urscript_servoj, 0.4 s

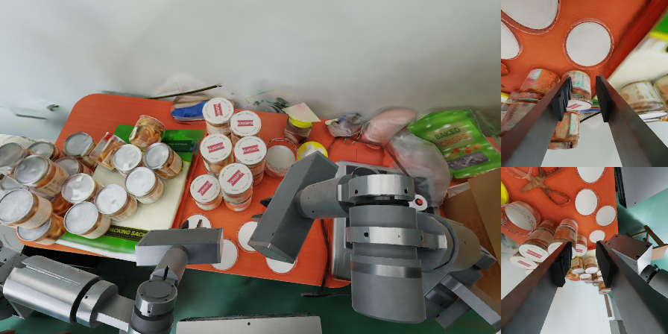R joints 151 -95 36 90 42 -111 28, 431 -32 262, 20 33 -92, -85 53 0, 29. L joints 31 77 6 -101 -28 101 75, 448 135 91, 54 0 -84, 0 100 0, 29. Camera 289 2 781, 42 -3 -91, -4 -100 1
servoj([2.6377, -1.6661, 0.6205, 1.5688, 0.7346, -1.9398, 0.4822]) # right
rq_move(178) # right
servoj([0.5449, 1.3513, 0.1077, -1.7557, -0.4945, 1.7585, 1.3030]) # left
rq_move(179) # left

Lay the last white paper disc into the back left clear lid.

rq_move(179) # right
servoj([0.5134, 1.2961, 0.0303, -1.9504, -0.5430, 1.9114, 1.2955]) # left
rq_move(180) # left
